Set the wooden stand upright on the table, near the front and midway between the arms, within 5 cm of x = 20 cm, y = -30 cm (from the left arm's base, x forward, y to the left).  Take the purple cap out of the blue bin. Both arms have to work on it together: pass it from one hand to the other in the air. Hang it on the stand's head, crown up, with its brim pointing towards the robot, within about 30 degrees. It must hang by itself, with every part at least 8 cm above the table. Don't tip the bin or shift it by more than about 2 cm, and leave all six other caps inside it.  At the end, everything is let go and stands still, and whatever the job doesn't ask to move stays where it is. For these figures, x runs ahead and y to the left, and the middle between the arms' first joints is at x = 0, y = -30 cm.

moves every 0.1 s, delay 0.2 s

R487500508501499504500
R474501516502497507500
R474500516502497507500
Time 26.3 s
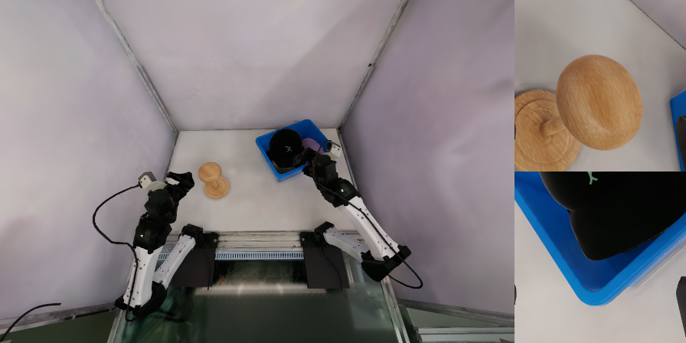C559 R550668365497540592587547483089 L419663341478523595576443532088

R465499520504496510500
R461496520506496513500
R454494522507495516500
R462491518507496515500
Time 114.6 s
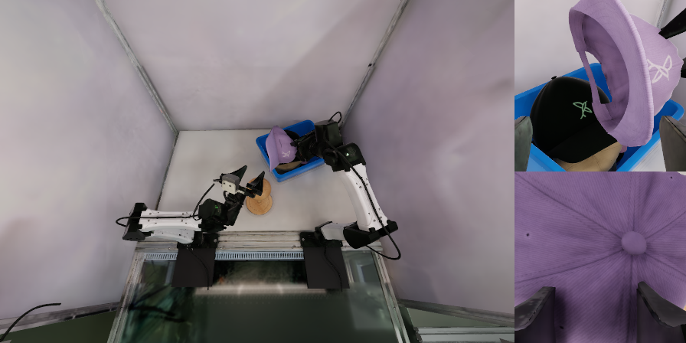C559 R535650370470563572543576452036 L494638339538470587588482455069

R494499497501496495490 L486506516503514513500
R487498494502493489490 L489508515503515514500
R480498490503489484490 L490509512501515513500
R477503485504486479490 L490508509501516512500
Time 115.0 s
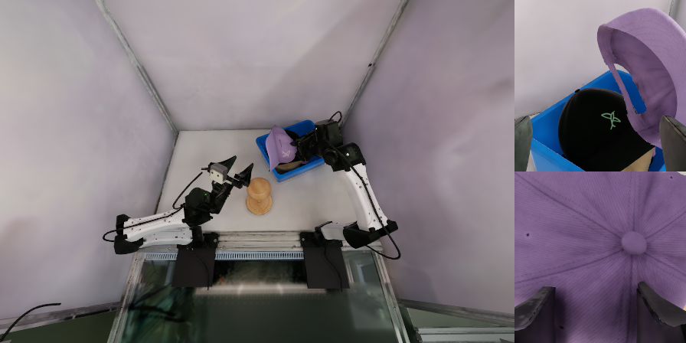C559 R534649370469562572544577453036 L484636346546469584587493450069

R482510483504487475490 L488505504499516510500
R486513483505487473490 L485501501499515508500
R488514483506488472490 L483499495498515506500
R490514483507488473490 L482499492497515505500
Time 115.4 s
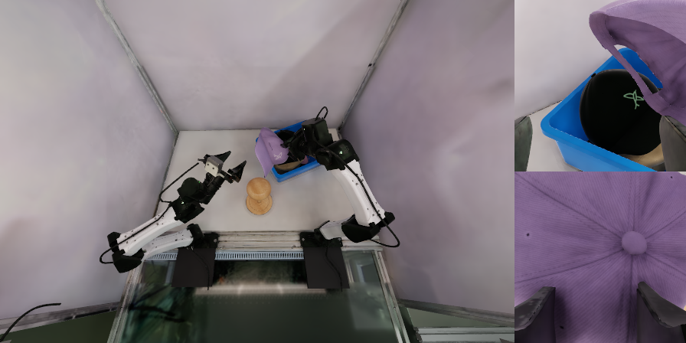C559 R524646367467562571560572465036 L478640353556476580583506444069

R491515483508488473490 L481501487496515505500
R492515483509488473490 L481502484495515504500
R492516484510488473490 L482503479493515503500
R492517484510488473490 L482504475492515503500
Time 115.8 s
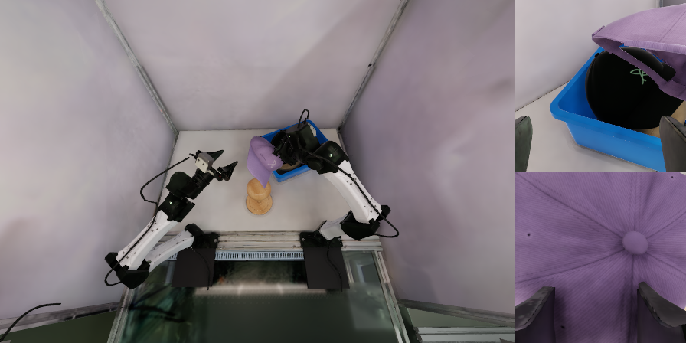C559 R516649361469563571578560481036 L470642354564483575577510437069

R494520484511489472490 L484504471491515502500
R495524484512489472490 L485504467490514501500
R496528483513489472490 L489506463489514500500
R496528483514489473490 L491508461488514500500
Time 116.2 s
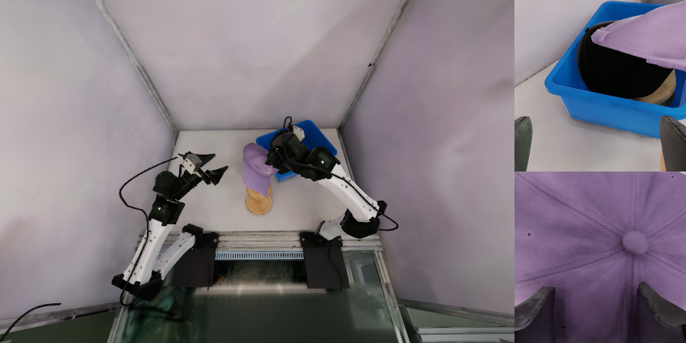C559 R510651354470561573590543502036 L461644349571491570571509430069

R501517490512493481490 L496504468490512499500
R504510492513494484490 L499502469491511498500
R507507494513496487490 L501501470491510497500
R507510491512495486490 L500501471492508497500
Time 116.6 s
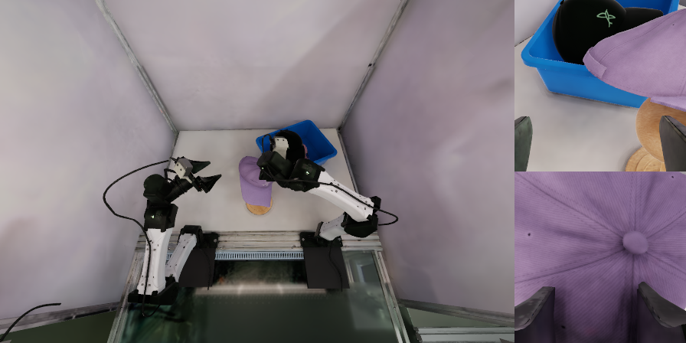C559 R505659348472561574595525516036 L457647343576497565566504425069

R506510492510496488490 L498498476494506497500
R507509495509497489490 L501497477495506498500
R509508497509498490490 L502497480495505498500
R509507497508499491490 L502496481495504497500
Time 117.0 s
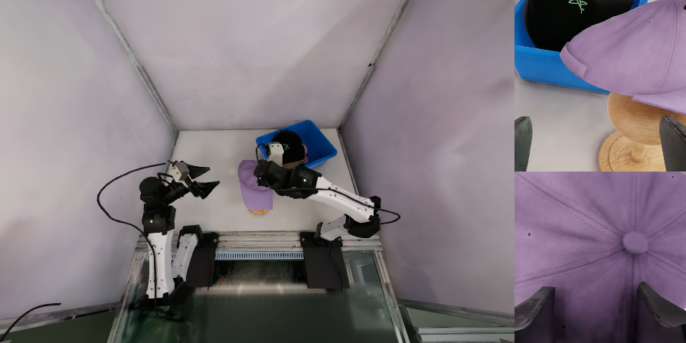C559 R504662345471557577596515525036 L456649336580500560560498420069

R509507496508499491490 L501496482495503497500
R509507497508499491490 L500497483495502497500
R509509496507498491490 L500497483495503498500
R511507498506499492490 L501497486496502498500
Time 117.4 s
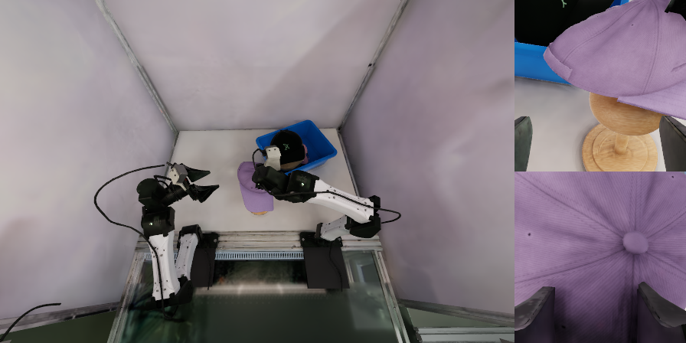C559 R503663343471555578595511528036 L456649333582500558558495418069

R511504500505500494490 L501496489497502498500
R511502501505501494490 L502497492
R511502501505502495490 L501497494
R511503501504502494490 L501497495
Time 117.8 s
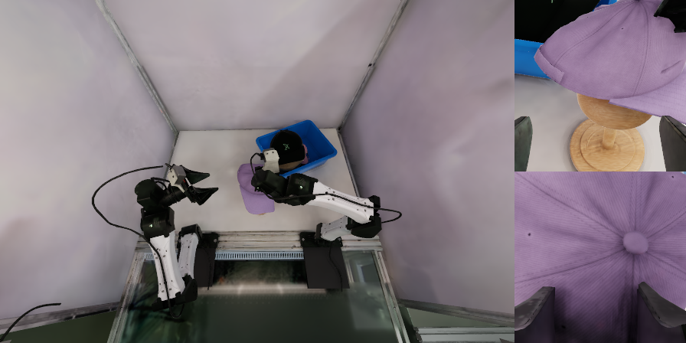C559 R503664342470554579595508531036 L456649331583501555555493417069

R511504500504502494490 L500497495
R510503500503501495490 L500497496
R509503500502501496490 L500497497
R506502500 L500498499
